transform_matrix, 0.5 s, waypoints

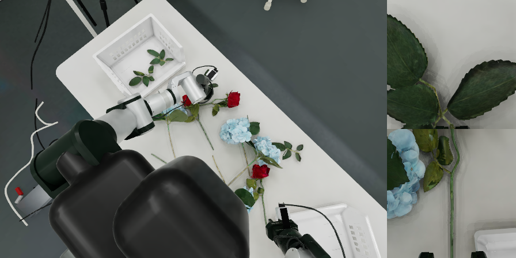R 245 -363 139, 19 24 -95, 80 -60 1, 27. L 464 262 31, 40 3 -92, 9 -100 1, 3. Camera 153 20 1056, 13 13 -98, 72 -69 0
right matrix: 0.568 0.801 0.188 0.245 0.764 -0.598 0.242 -0.363 0.307 0.006 -0.952 0.139; gripper: 0.027
left matrix: 0.911 0.091 0.402 0.464 0.088 -0.996 0.026 0.262 0.403 0.012 -0.915 0.031; gripper: 0.003

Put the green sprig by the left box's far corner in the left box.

right matrix: 0.567 0.802 0.188 0.245 0.764 -0.598 0.242 -0.363 0.306 0.006 -0.952 0.139; gripper: 0.026
left matrix: 0.909 0.094 0.407 0.465 0.089 -0.996 0.031 0.265 0.408 0.008 -0.913 0.078; gripper: 0.000
